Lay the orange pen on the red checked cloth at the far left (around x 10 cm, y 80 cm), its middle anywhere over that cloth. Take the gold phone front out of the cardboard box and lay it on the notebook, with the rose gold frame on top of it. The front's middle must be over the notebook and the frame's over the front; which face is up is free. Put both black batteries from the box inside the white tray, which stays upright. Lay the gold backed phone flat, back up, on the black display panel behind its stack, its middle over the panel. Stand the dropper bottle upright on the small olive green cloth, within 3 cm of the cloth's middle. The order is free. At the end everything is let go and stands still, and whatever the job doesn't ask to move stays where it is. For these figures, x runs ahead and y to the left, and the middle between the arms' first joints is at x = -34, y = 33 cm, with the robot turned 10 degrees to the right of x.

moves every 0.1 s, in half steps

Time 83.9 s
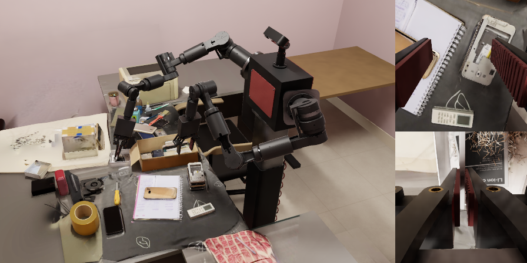C534 R393806648468593482593534512004e465723732 L486765605487597520587501549059e537730543

R500504500
R500506500
R500506500
R500506500
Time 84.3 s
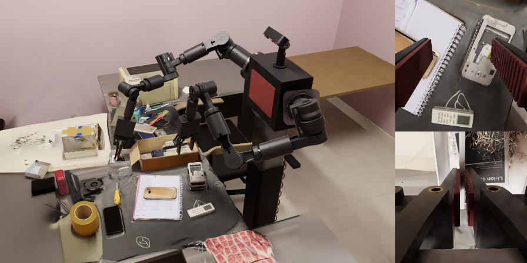C534 R393806647468593481593534512004e465724732 L486765605487597520587501549059e537730543

R499506502
R499506502
R500500500
R500500500
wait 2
R501502498500500500514
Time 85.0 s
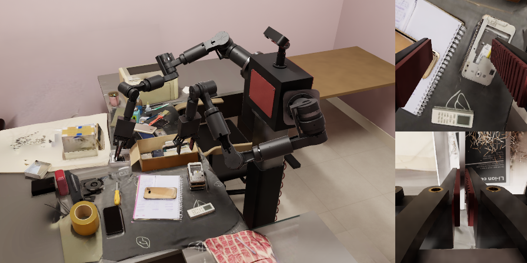C534 R392807647468593481593534512005e465724731 L486765605487597520587501549059e537730543

R503502492500500500510
R506504496501500498515
R508506501501500496508
R510504502500500494506
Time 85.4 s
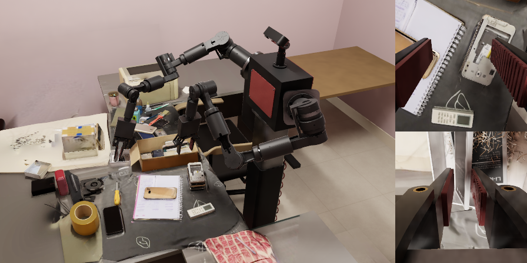C534 R393808646469593481593533512017e466724730 L486765605487597520587501549059e537730543

R508502501
R508502501499500496500
R506504500
R504502501501500496500
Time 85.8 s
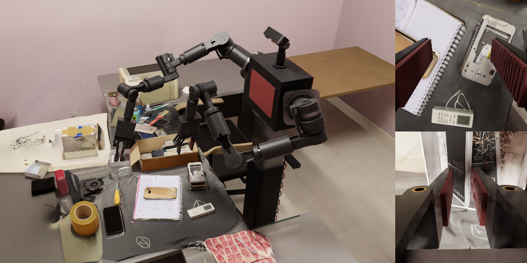C534 R395809647472594482594530513018e466724730 L486765605487597520587501549059e537730543

R504500499
R506500500499502496500
R506502500500500494500
R504500499
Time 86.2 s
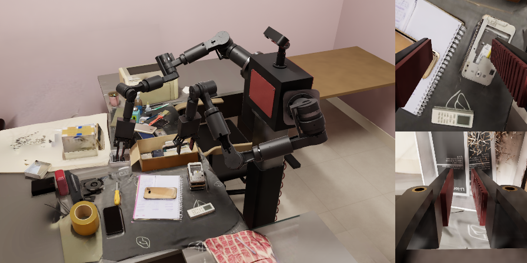C534 R395809647475595482595528513018e466723728 L486765605487597520587501549059e537730543

R506500500501502496500
R506500500501502496500
R506500500499500496500
R504500499
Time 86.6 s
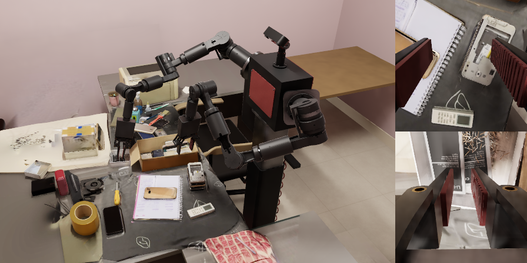C534 R397809647477596483596525513018e466722727 L486765605487597520587501549059e537730543

R504500501499500496500
R506500502502500494500
R506500500
R505500498499500496500
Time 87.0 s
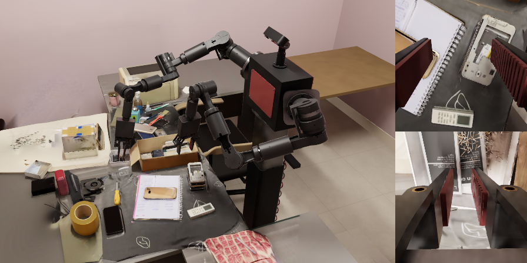C534 R398809647480597483597522513018e466721725 L486765605487597520587501549059e537730543

hold
hold
hold
hold
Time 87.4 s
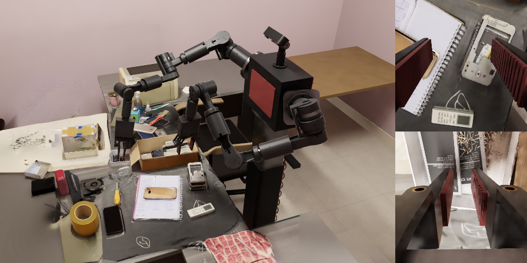C534 R398809647481597483597521513018e466720724 L486765605487597520587501549059e537730543

R499504491500500500513
R498508482500500500513
R498508476500500500519
R500506477500500500512
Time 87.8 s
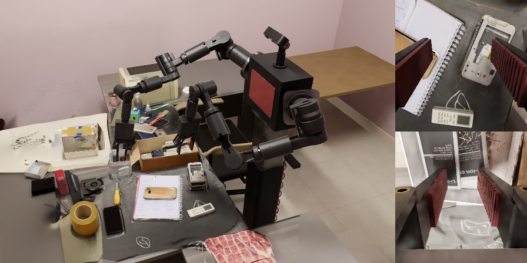C534 R398810644482597483597520513035e467719720 L486765605487597520587501549059e537730543

R506504479500494500508
R511502483500488500500
R512500483500488500500
R510498484500488500500
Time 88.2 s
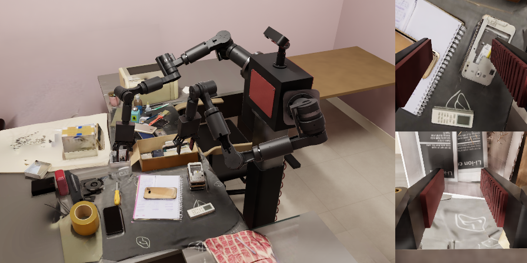C534 R400811641483597482596521521038e468718717 L486765605487597520587501549059e537730543

R512500485500486500500
R512500483500486500500
R512500483500488500500
R512498483498488499500
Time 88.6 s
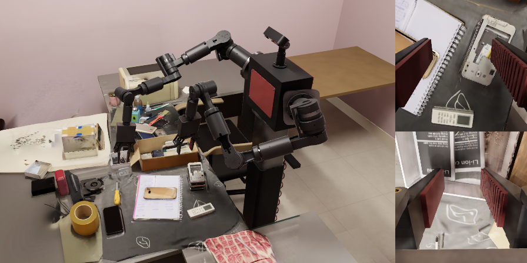C534 R402811638484597481593521530038e469717716 L486765605487597520587501549059e537730543

R506458496498492499500
R500418506
R496408522502494501507
R500416534504488501507
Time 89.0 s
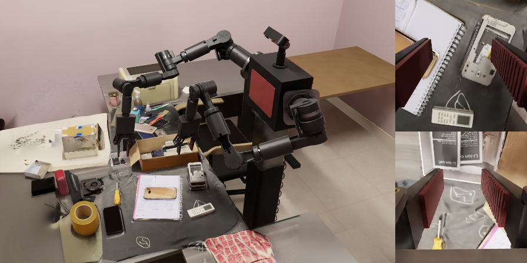C534 R403797640486597480592520535041e466714721 L486765605487597520587501549059e537730543

R508434556506480500519
R514444569509472499516
R515452578510468497525
R515452578510468497517
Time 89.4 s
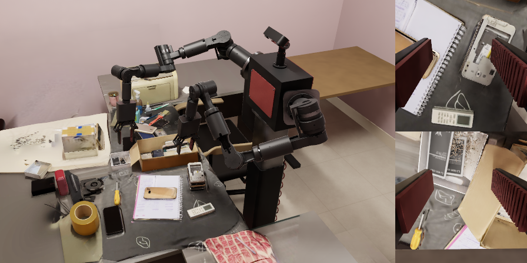C534 R407785653491598484582517555064e461711731 L486765605487597520587501549059e537730543

R515452578509470499525
R517452578511470500518
R508472548507482498512
R499492515503496499505
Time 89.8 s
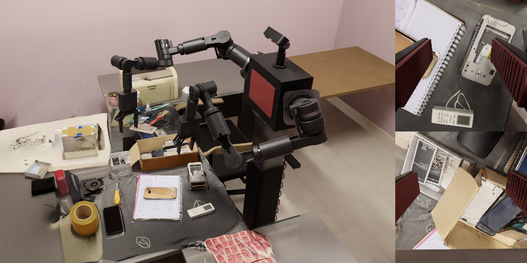C534 R409778665494599488572512568084e459708739 L486765605487597520587501549059e537730543

hold
hold
R502504518500496500500e498508523
R507512568501484498500e495518568
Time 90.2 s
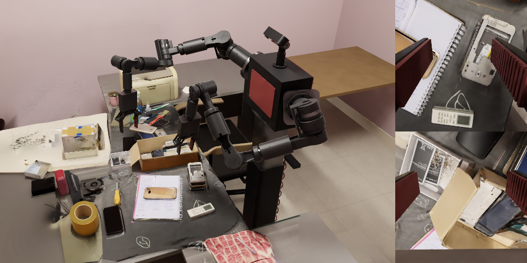C534 R409778666494599488571512569084e459708740 L486765605487597520587501549059e537730543

R516520633505470498500e495526619
R529522678511460498500e503520650
R544518690515454499500e514504652
R550510669518458498500e517490629
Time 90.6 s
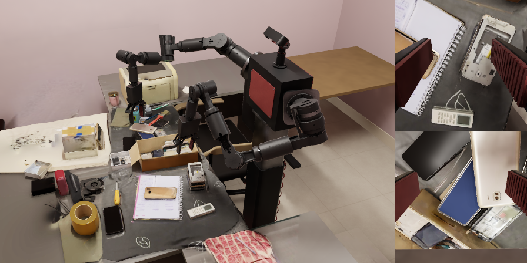C534 R417782700499600495544505589084e459711768 L486765605487597520587501549059e537730543

R538506614515472499500e513486581
R517502548506490500500e507492532
R503500514
hold
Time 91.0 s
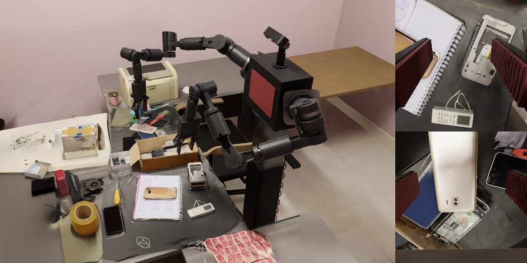C534 R421783710500600500537500593084e461710777 L486765605487597520587501549059e537730543

hold
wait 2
R499540491e503520492
R504616478500496500500e512556485
R512636479e516566485
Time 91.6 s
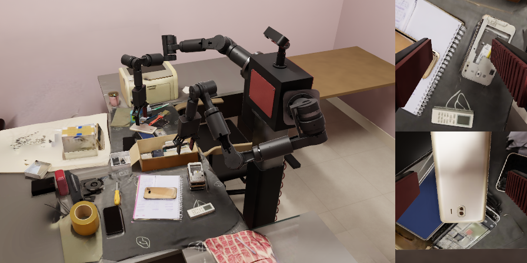C534 R420792708499600499536502593084e462715776 L486765605487597520587501549059e537730543

R514578490e510538491
R505520498
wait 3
R500502500
R500504500
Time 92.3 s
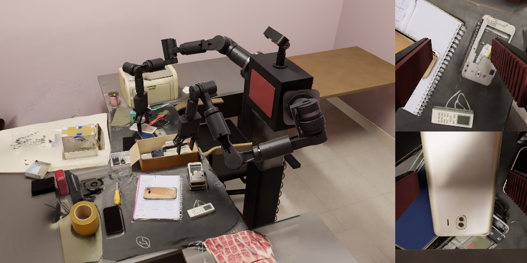C534 R422802707500600499535501594084e463720775 L486765605487597520587501549059e537730543

R500504500
R500504500
R500506500502498501500
R500506500
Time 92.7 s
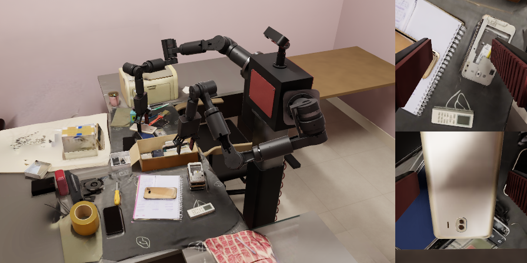C534 R422803707500600500534500594084e463720775 L486765605487597520587501549059e537730543

R500506500
R500506500
R500506500
R500506500
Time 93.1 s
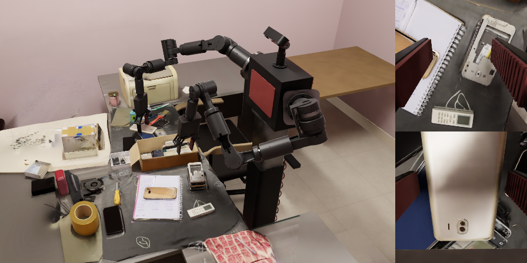C534 R422804706499600500534500594084e463720775 L486765605487597520587501549059e537730543

R500504500
R500504500
R500506500
R499506502
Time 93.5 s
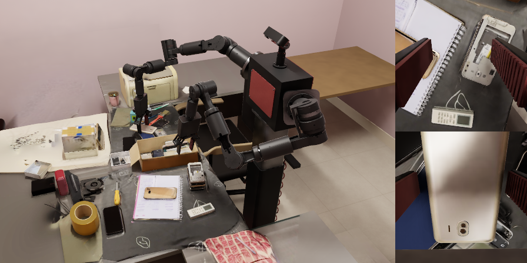C534 R422805706499600500534501594084e464721775 L486765605487597520587501549059e537730543

R502506501
R500506500
R500506500
R500500500
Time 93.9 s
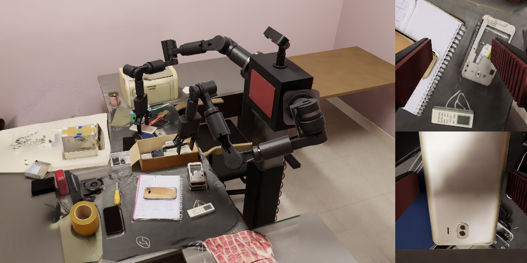C534 R422805706499600500534500594084e464721775 L486765605487597520587501549059e537730543

R500500500
R499500502
hold
R500494500
R500488500
R500492500498502499460
R500496500498502499460
R502498501500500500460
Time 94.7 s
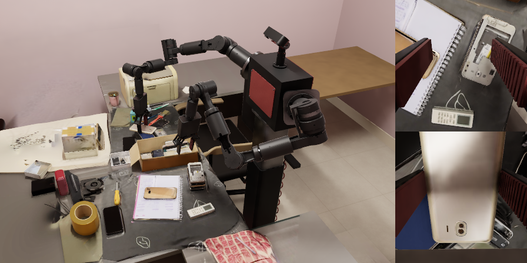C534 R421804706499600499535502594070e464720775 L486765605487597520587501549059e537730543

R502500501503500499460
R500500500500500500460
R502500501500500500460
hold
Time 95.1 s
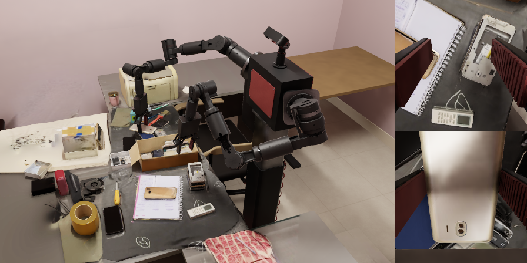C534 R421804706499600499535501594070e463720774 L486765605487597520587501549059e537730543

R491478490500508500490
R481454482500514500490
R467452469500522500490
R460460462500528500490
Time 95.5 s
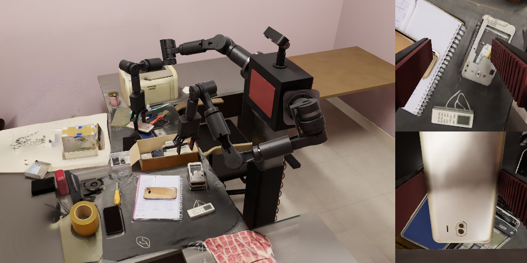C534 R417797703500600500546500589070e461718769 L486765605487597520587501549059e537730543

R460464458500530500490
R460464458500530500490
R476478472497516501490
R492490487
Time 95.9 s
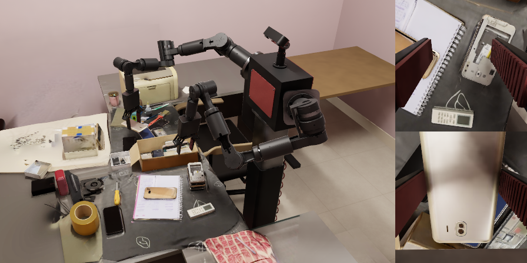C534 R411792697500600500560500580070e460716759 L486765605487597520587501549059e537730543

hold
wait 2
R490500492500510500490e500502487
R466506477497536501490e499504461
R444514461495564502490e502508435
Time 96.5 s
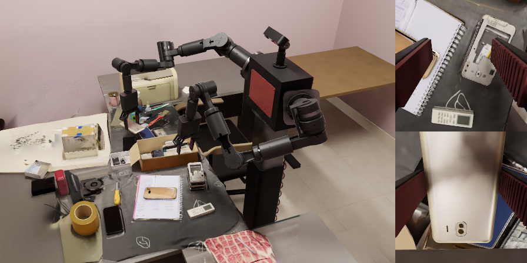C534 R406793695499600499574501567070e460717754 L486765605487597520587501549059e537730543

R443526452497578503490e504508417
R460534452499576497490e507504409
R483536460501562496490e511500417
R498526471501540496490e509498446
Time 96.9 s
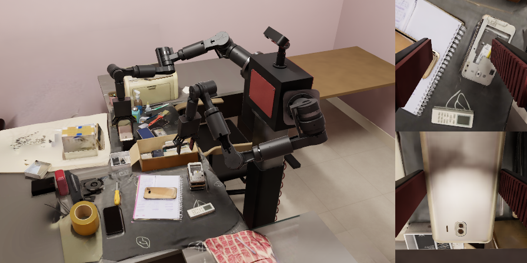C534 R399799688499600499597501525070e461718739 L486765605487597520587501549059e537730543

R503510486501514498490e504498476
R501500496
hold
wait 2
R498532499e505510493
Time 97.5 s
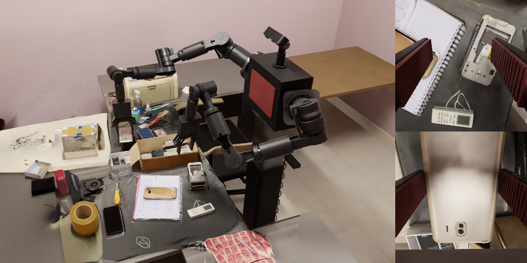C534 R399801686500600499598501519070e462719736 L486765605487597520587501549059e537730543

R498594499e514530484
R502610501e517536483
R508562503e510520489
R504518499
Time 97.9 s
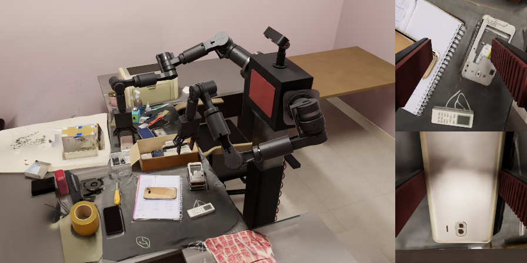C534 R399816686500600500598500519070e464723734 L486765605487597520587501549059e537730543

R499500497
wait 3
R500502500
R500504500
R500504500
R500506500
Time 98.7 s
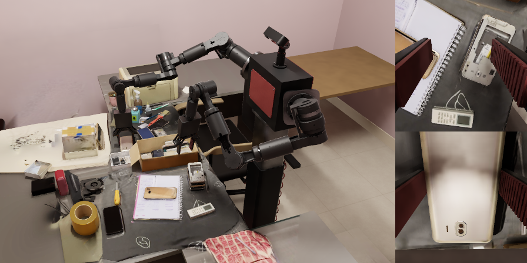C534 R399816686500600499598500519070e464723734 L486765605487597520587501549059e537730543

R500506500
R500506500
R500506500
R500506500
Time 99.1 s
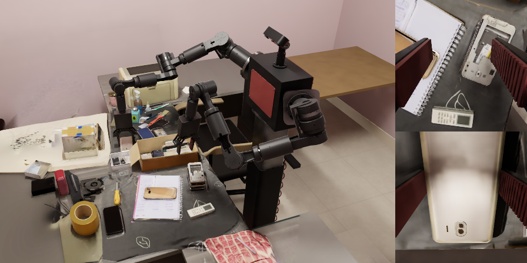C534 R399817686500600499598500519070e464723734 L486765605487597520587501549059e537730543

R500504500
R502504501
R500506500
R500506500
R500500500
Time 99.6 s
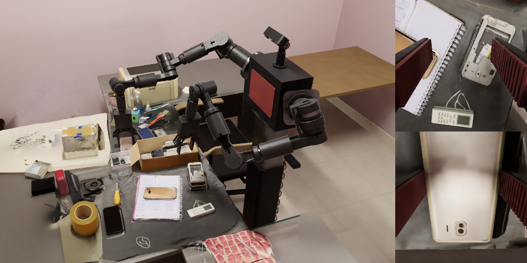C534 R399818686500600499598501519070e464723733 L486765605487597520587501549059e537730543

hold
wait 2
R500502500500500500514
R500502500500500500511
R500500500500500500510
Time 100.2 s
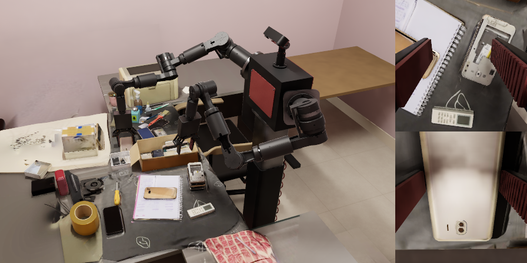C534 R399818686500600499598501519076e464724733 L486765605487597520587501549059e537730543

R502500501500500500506
hold
hold
hold
R500456500
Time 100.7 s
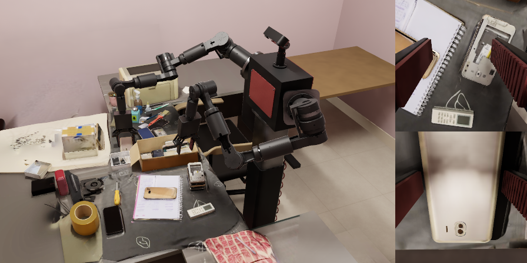C534 R399817686500600500598500519078e464723734 L486765605487597520587501549059e537730543

R500412500
R500400511501494503500
R506410525503488503500
R517428553507478505490
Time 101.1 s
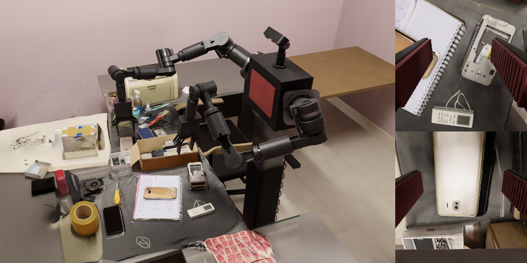C534 R400799689498600501597501525078e461720741 L486765605487597520587501549059e537730543

R524442575509470505490
R528450587510466508484
R528450587510466508492
R530450587511466506488
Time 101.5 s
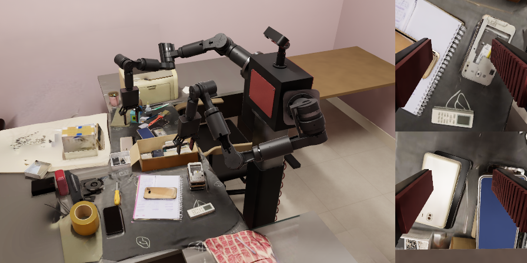C534 R406788705493600507587503548059e460719760 L486765605487597520587501549059e537730543

R528448587511466506492
R528448587510466508486
R528450587510466508493
R528450587510466508487
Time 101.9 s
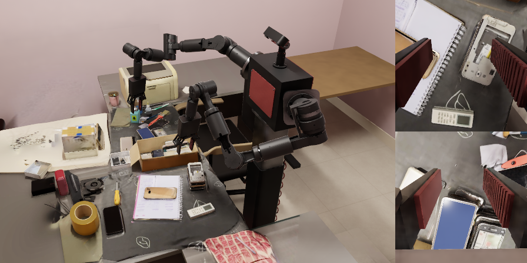C534 R412777722486598510572503569043e462713778 L486765605487597520587501549059e537730543

R531448586510468508492
R519470554507482505495
R505492523504494501500
hold
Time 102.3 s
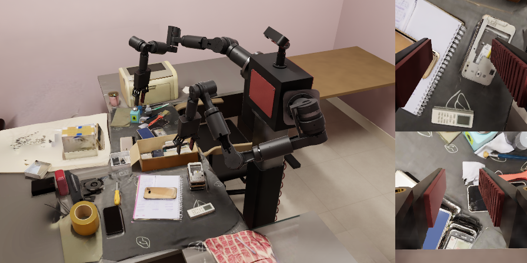C534 R416772731482598512564502577035e464706789 L486765605487597520587501549059e537730543

hold
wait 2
R503500499e499504497
R505502498500496500500e501514498
R509504499498492499500e504528499
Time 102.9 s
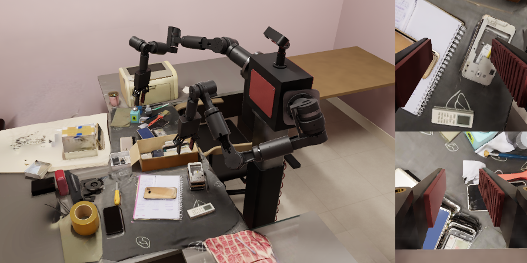C534 R416772730482598511562503579035e464708789 L486765605487597520587501549059e537730543

R514508503499488497500e509542503
R517510511499486497500e515552505
R519512519498488499500e521560512
R520514533497490501500e529566519
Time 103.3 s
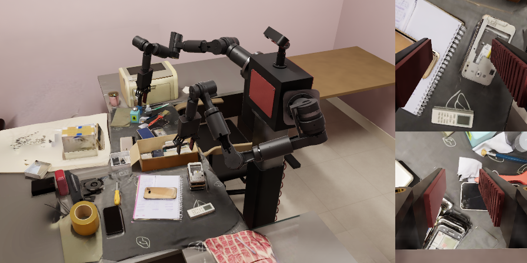C534 R419774733481598508553503584035e468718790 L486765605487597520587501549059e537730543

R521512548497492501500e536568524
R522512563499494502500e542566526
R522510576501498503500e545560529
R523508585504500501500e547554530
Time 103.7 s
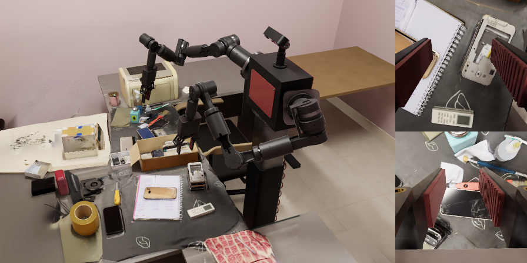C534 R423775746479598508549504587035e476731796 L486765605487597520587501549059e537730543

R523506589506504502500e547546530
R525504585505506504500e547538530
R524504576505506504500e541530528
R521502561506506502500e533520520
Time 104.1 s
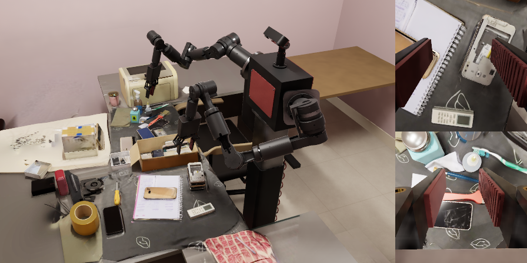C534 R427776762477597512551502586035e484738801 L486765605487597520587501549059e537730543

R514502539e519512511
R507500517e509506505
R502500505
hold
